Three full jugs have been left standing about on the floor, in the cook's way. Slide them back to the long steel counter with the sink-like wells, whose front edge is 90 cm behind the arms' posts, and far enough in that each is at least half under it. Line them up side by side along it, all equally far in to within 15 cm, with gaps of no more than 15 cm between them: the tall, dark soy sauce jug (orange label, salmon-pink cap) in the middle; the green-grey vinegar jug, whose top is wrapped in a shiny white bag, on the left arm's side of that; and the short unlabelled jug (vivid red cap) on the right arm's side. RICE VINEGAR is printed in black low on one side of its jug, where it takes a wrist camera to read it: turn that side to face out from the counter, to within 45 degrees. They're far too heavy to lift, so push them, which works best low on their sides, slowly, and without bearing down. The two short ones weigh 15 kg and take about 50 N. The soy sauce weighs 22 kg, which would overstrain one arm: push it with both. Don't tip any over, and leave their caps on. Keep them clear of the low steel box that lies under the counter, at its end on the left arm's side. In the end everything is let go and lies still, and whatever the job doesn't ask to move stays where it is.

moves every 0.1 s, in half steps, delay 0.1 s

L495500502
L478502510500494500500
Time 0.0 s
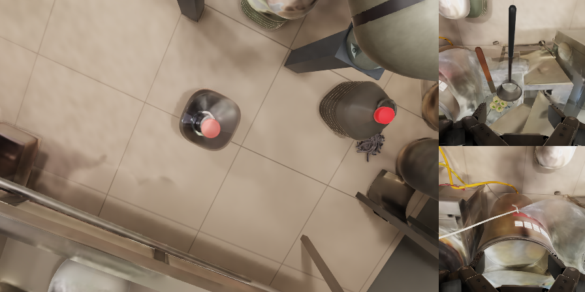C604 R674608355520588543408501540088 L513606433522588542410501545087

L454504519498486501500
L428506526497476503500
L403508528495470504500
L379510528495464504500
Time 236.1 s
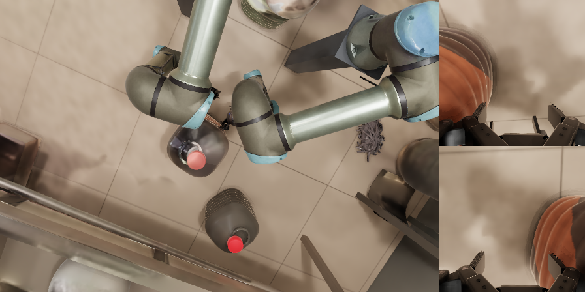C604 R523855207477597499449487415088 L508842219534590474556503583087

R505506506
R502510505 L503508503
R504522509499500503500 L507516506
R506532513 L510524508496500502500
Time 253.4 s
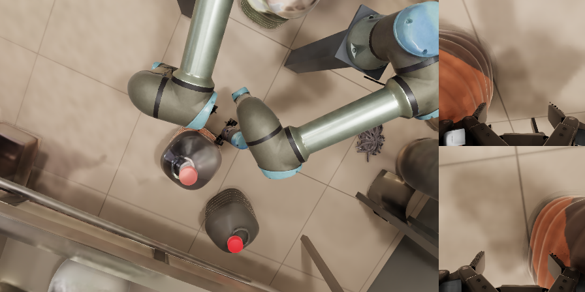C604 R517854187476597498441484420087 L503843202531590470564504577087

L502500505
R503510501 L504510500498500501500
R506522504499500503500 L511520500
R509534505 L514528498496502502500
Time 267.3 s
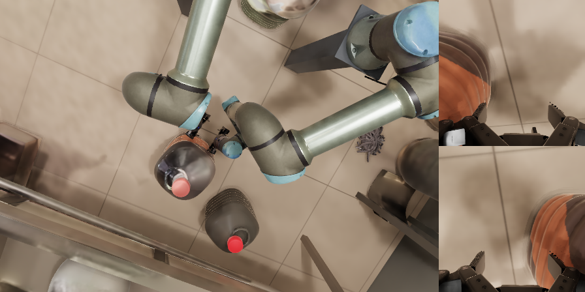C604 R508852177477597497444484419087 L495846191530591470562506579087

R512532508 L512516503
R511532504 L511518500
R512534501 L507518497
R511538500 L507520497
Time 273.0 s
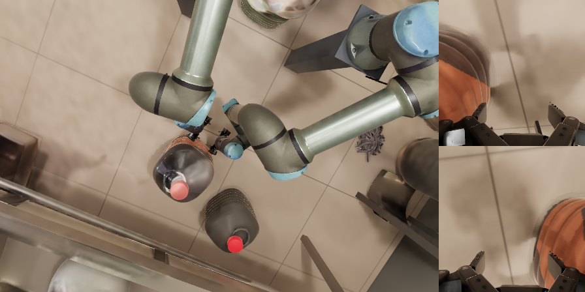C604 R509860173476597496443483420087 L496850186528591468563508577087

R489494485 L488494483
R489486485 L485486481
R488484488 L487484482
R489486490 L491486484
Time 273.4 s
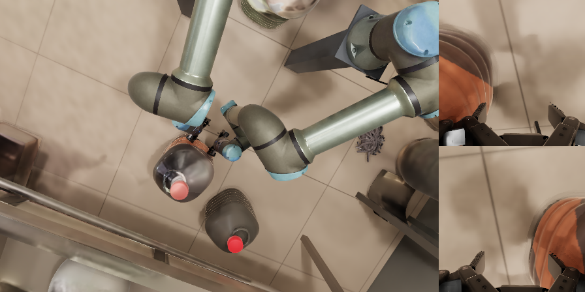C604 R507858171476597496442483420087 L494849185528591469563507577087

R492490493 L490486483
R491486489 L486484480
R489484485 L486482478
R486482484 L484480474
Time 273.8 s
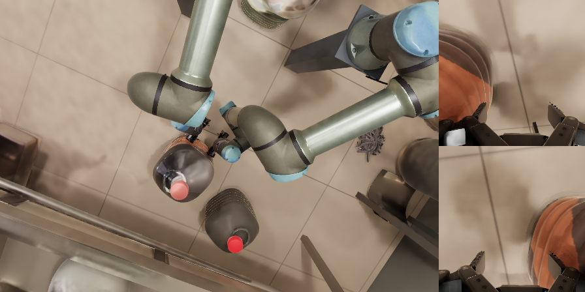C604 R507858171477597497442484420087 L494849185529591470563506577086

R484480483 L483478472495502502500
R481480482 L482478471495502502500
R481480482 L482476471495502502500
R480478480 L480472465495502502500
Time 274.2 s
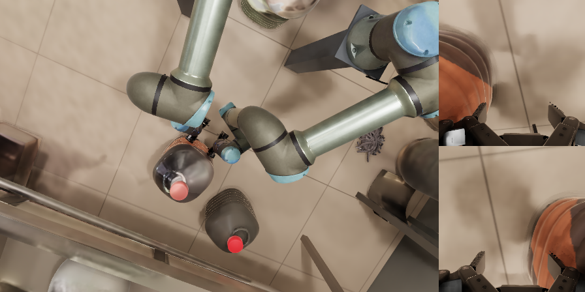C604 R507857170478597498442485420087 L494849185528591470563505577087

R478476481 L475468459493502503500
R477474478 L475468459495502502500
R500500500500500500500 L500500500500500500500
R500500500 L500500500
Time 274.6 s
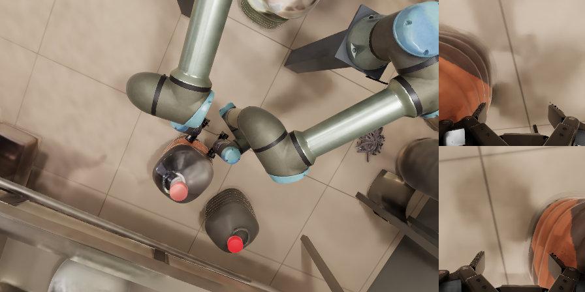C604 R507856170478597497442485420087 L493848184528591470563506577087

R508516512 L509514511
R506514508 L507512506
R502506504 L503506503
R495490494497502503500 L496490486496502502500
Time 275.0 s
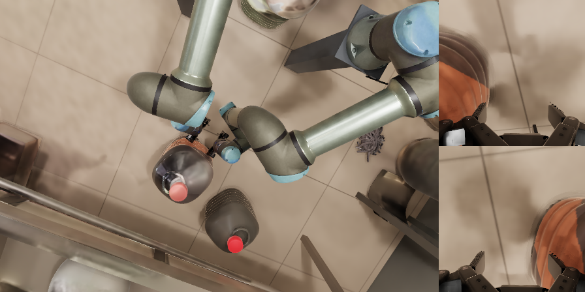C604 R507857171478597498442485420087 L494849185528591470563506577087

R491482489495502504500 L491484475494504501500
R490480487 L491482475494504501500
R490484487 L491486480
R491488491 L492488486
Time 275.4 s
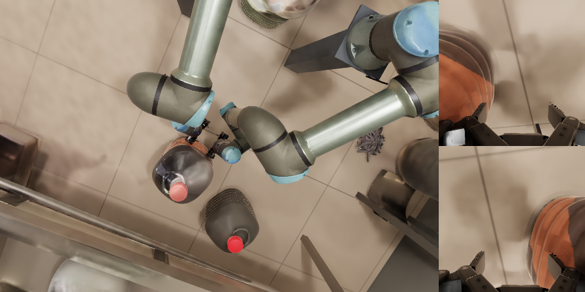C604 R506855169476597496442482421087 L493848183528590468565508576087

R494488492 L490488487
R491486491 L488486483
R491486489 L487484482
R488486488 L486484478
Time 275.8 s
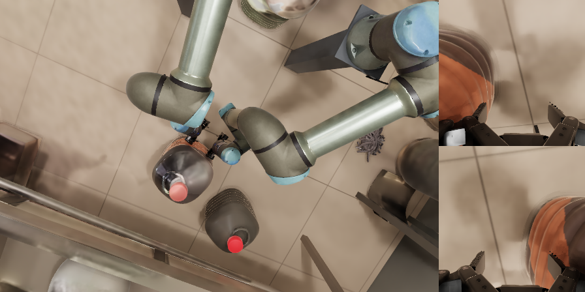C604 R506854169477597497442483421087 L493848183528591468565507576087

R487482486 L485480476
R485480482 L481478473
R483478481 L481478471
R479476479 L480478470495500504500
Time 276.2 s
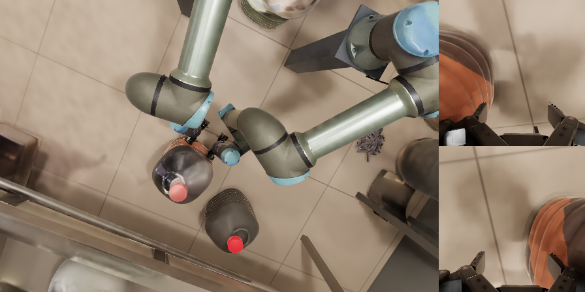C604 R506853169477597497442484421087 L493847183528591469565506576087

R479474477 L477472464
R476472476 L474468457494500505500
R476470471 L473468460495500504500
R500500500500500500500 L500500500500500500500
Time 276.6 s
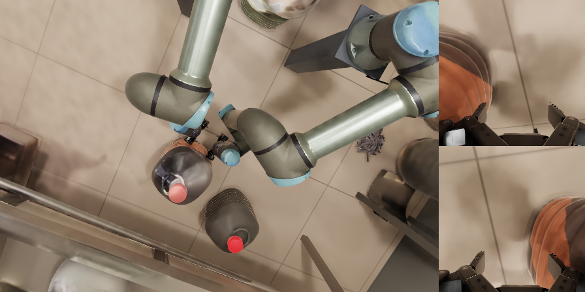C604 R506852168477597497442484421087 L493847183528591469564506576087

R500500500 L500500500
R508516514 L511516515
R502508505 L506506504
R502506504 L504504500
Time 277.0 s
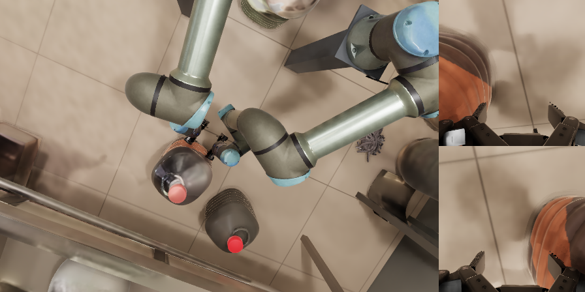C604 R506853169477597497441484421087 L493848183528591469564506576087

hold
R504512500 L504504498498502501500
R510524502499502503500 L507510497
R515532504 L512514497496502502500
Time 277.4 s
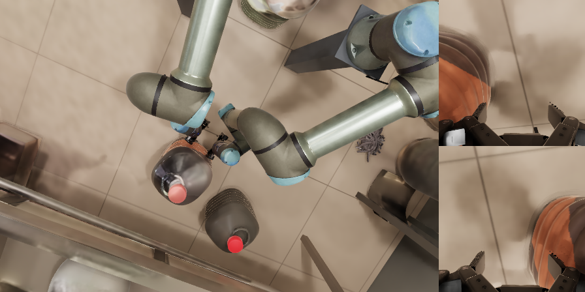C604 R506854169477597497441484421087 L493848183528591469565506576087

R515532504 L512514497
R510526502 L510512498496502500500
R503516497 L501506493
R496504491 L495502489
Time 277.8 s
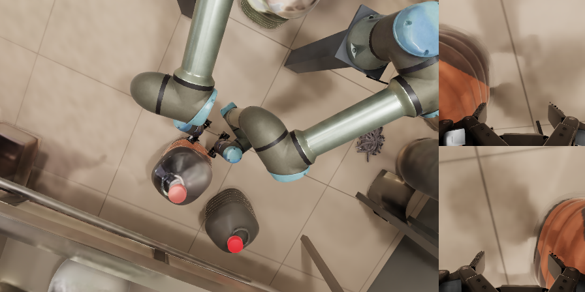C604 R508860169476597497441483421087 L495850182527590466566509575087

R490492487 L489492485
R487486486 L487486482
R488484488 L489484485
R489486490 L491486484
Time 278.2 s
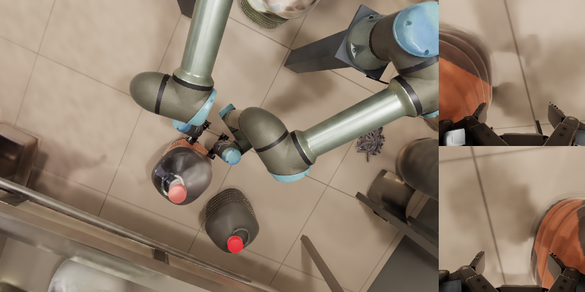C604 R507858167476597497441483421087 L494849180527590467566508575087

R491488491 L492490488
R491488491 L492490488
R491488491 L489488485
R492488493 L488486483
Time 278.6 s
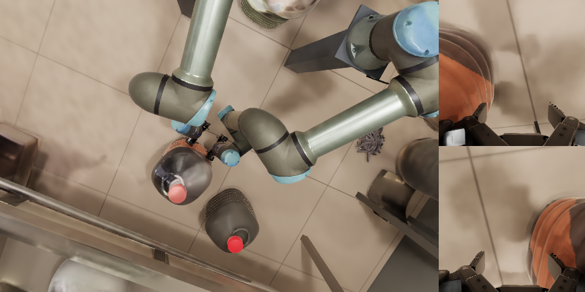C604 R506857166476597497441483421087 L494849180527590467566508575087

R491486491 L486484480
R490482487 L484480479
R487482486 L482478475
R484480485 L481476473
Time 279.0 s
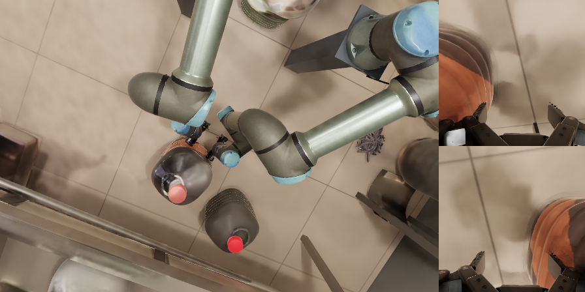C604 R506856166477597498441484421087 L493849180528591468565506575086

R484480483 L481478471
R480476480 L478472466
R500500500500500500500 L500500500500500500500
L500500500
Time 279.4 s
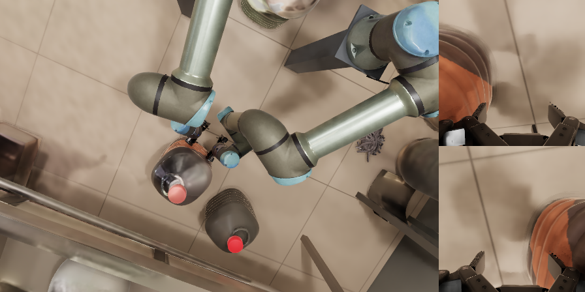C604 R506855165478597498441485421087 L493848180528591468565506575087

R503512507 L509510509
R504510505 L508510507
R504508505 L505506506
R499490494499504503500 L496492486496504502500
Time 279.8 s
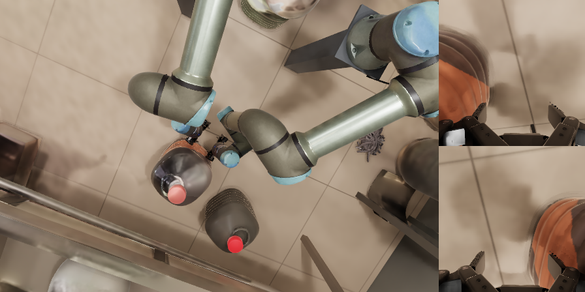C604 R506857166478597498441485421087 L494849182528591469565506575087

R496480486497510503500 L492484473495510504500
R495478485497508503500 L490484474497508503500
R492482488 L492486482
R494488492 L492488486
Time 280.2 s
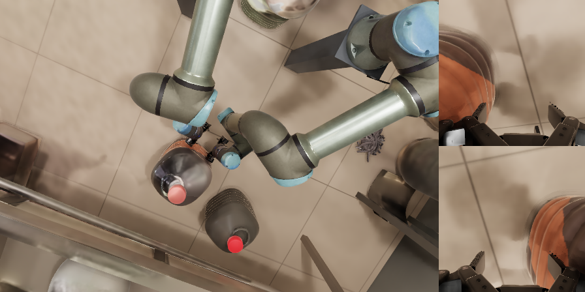C604 R506854165476597498438483424087 L493848179525591467568508573087

R491488491 L492488486
R491486489 L491488484498502501500
R487484486 L488484483
R486480484 L486482480
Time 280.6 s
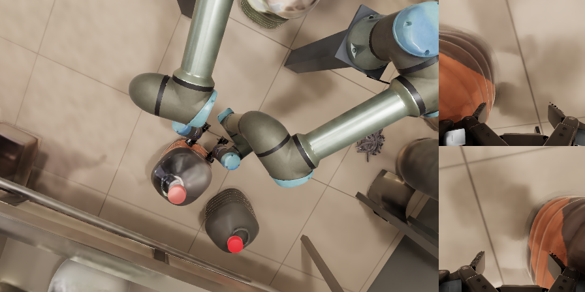C604 R506854165477597498438484424087 L493847179526591467568507573087

R484478483 L484480479
R480476480 L483480477
R477474478 L482478475
R477472478 L481478471495500502500
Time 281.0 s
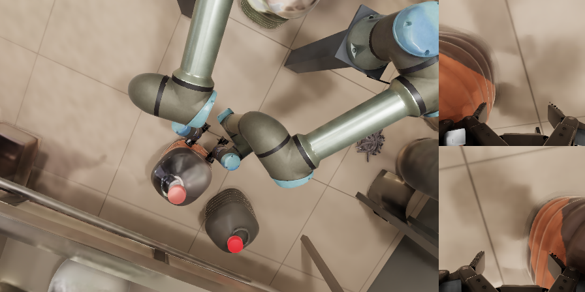C604 R506853164477597499438484424087 L493847179526591468568506573087

R477468478 L478474466
R479470479 L478472470495500504500
R463452466 L479472472
R500500500500500500500 L500500500500500500500
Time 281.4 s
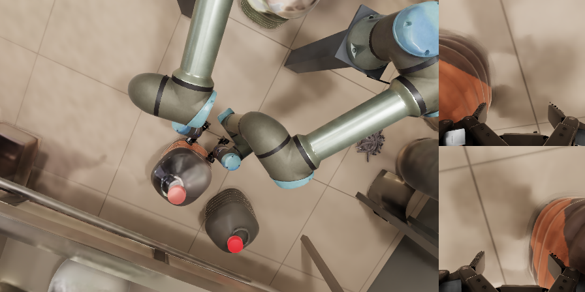C604 R506851164478597499438485423087 L493846179526591468568506573087

R500500500 L500500500
R498494495 L509512505
R498492495 L506510504
R498496496 L503506503
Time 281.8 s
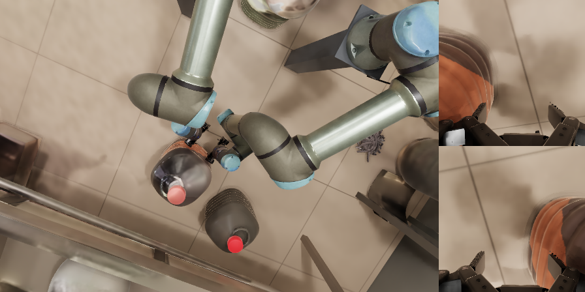C604 R506852165478597499437485423087 L493847180526591469568506573087

R498496496
R500508500 L502504499496500502500
R502520504498498501500 L504510500496498502500
R506534508 L507516501495498502500
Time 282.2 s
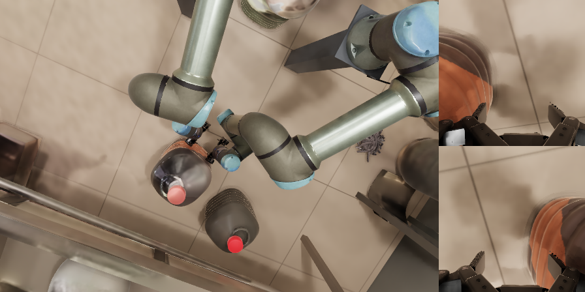C604 R506853164477597499438484423087 L494848180526591467568507573087

R508538512498496501500 L509518500
R506530508 L507514501496498502500
R498516501 L499506494
R494504492 L493500490
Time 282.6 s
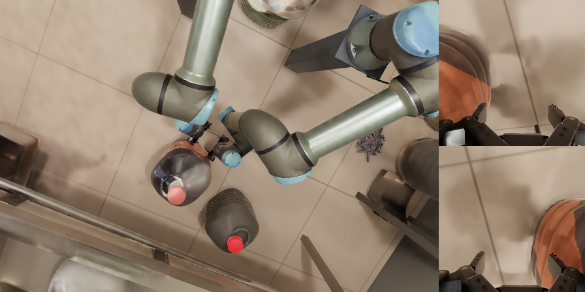C604 R507858166477597497439483422087 L495851180525591466567509574087

R490494487 L489494485
R490486487 L486488484
R489484490 L488484483
R489486490 L488484483
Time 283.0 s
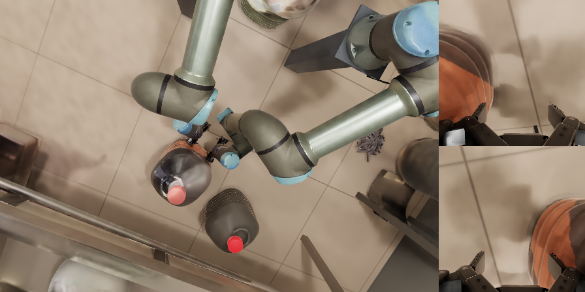C604 R506857164478597498439484422087 L493850178525591466567509574087

R489486490 L492488486
R485484487 L489486485
R484480485 L487484482
R481478482 L486482480
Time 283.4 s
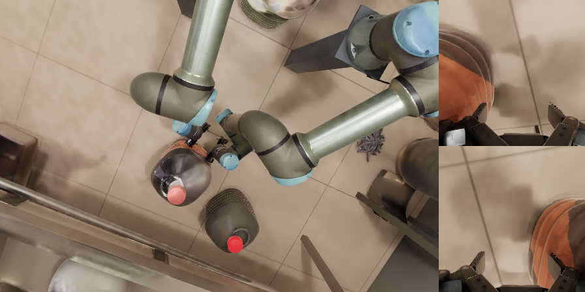C604 R506856164478598499439485422087 L493849178526591467567508574087

R480476480 L485480476
R478476479 L482480475
R471468474 L482478475
R476470476 L481476471
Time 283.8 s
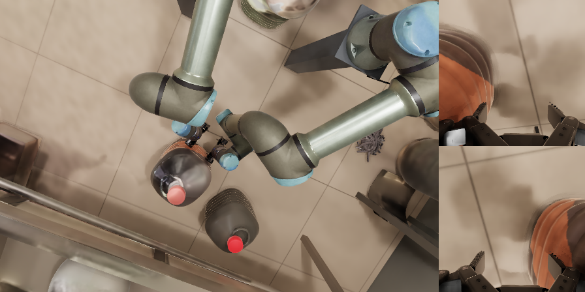C604 R508857165479598499439486422088 L492849178526591468567507574086

R500500500500500500500 L500500500500500500500
R500500500 L500500500
R511518515 L502502504
R512520512
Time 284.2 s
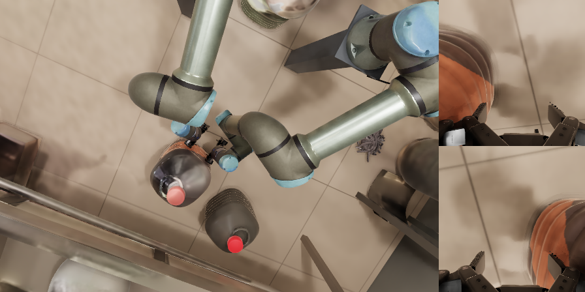C604 R506856164479598499439486422087 L492849178526591468567507574087

R504508505
hold
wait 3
R498506510497500503500 L497500508
R494512520494500507500 L496502515496500502500
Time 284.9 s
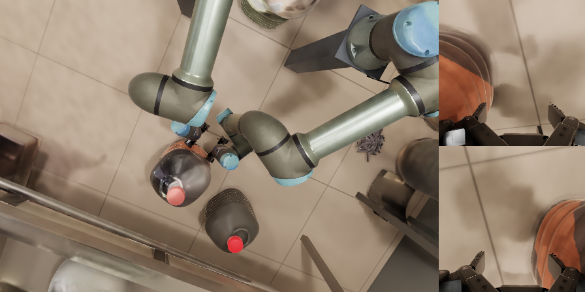C604 R507857165479598499439485422087 L492849178526591468567507574087

R496514520496500506500 L495504513
R492512517 L491504509
R489512514 L484506509
R486508508 L485504505
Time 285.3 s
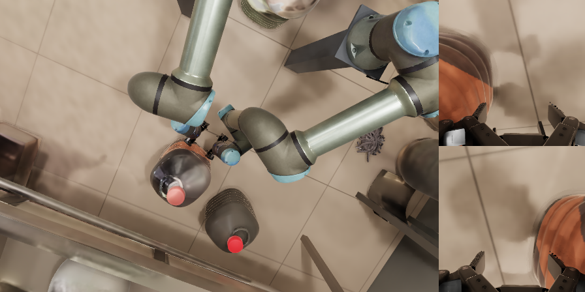C604 R505859168476597497439482422087 L491849180525591466567509574087

R491504500 L490502498
R491492489 L491496491
R487484486 L487490486
R487482486 L487486486
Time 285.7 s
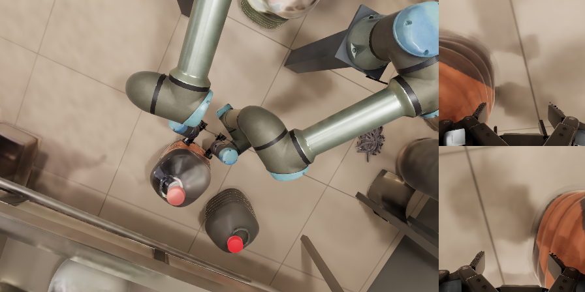C604 R503859168476597497439483422087 L489849180526591467567509574087

R487486491 L489486485
R492490493 L492490488
R492488493 L492490486
R491486491 L489486485
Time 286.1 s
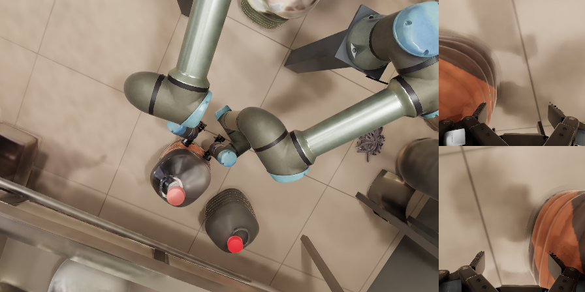C604 R502857166476597497439483422087 L488848179526591467566508574087

R489486490 L485484482
R488484488 L485482481
R484482485 L483482477
R484480483 L482480475
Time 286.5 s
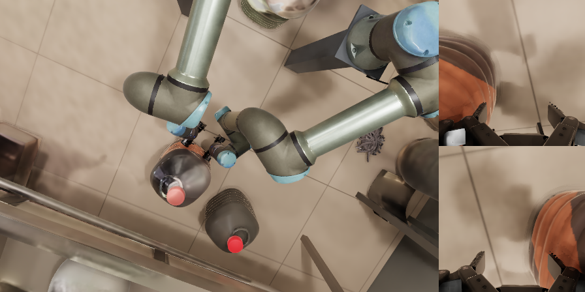C604 R502856166477597498439484422087 L488847179526591468566507575086

R481478482 L481478473
R481478482 L481478471
R479478483 L481478471
R479478483 L483478472
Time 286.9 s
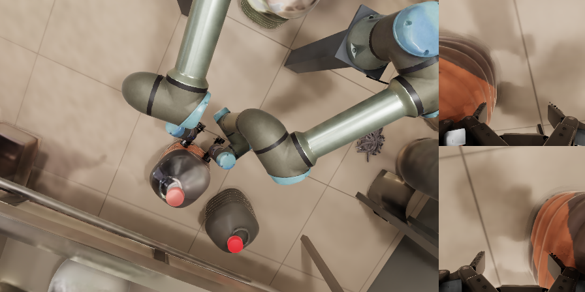C604 R502855165477597498439484422087 L487846178526591468566507574087

R478476481 L479476468
R478476481 L475468459495502502500
R475472478 L476470462
R478474481 L484474479
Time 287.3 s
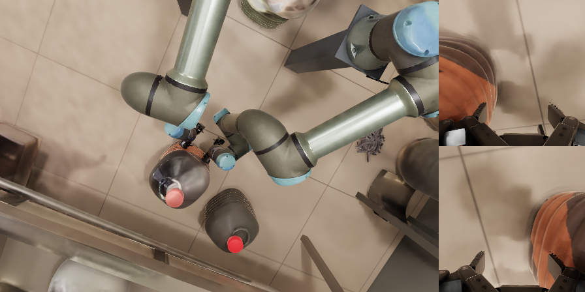C604 R501853164477597498439484422087 L486845177526591468567507574087

R481474482 L484476479
R481470482 L481474478
R480470480 L481476478
R474466477 L479476472495500504500
